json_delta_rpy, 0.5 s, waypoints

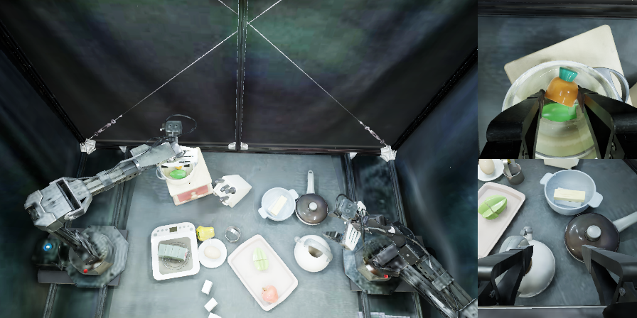R 99 -297 137, 26 66 -70, 91 -42 -6, 59. L 299 205 151, 34 2 -94, 6 -100 0, 33. Camera -222 1 1247, 44 0 -90, 2 -100 2

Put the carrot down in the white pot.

{"right": {"position": {"x": -0.1, "y": 0.1, "z": 0.1}}, "left": {"position": {"x": 0.0, "y": 1.0, "z": -9.3}, "rotation": {"roll": 0.1, "pitch": 0.0, "yaw": -0.1}, "grip": 0.00}}
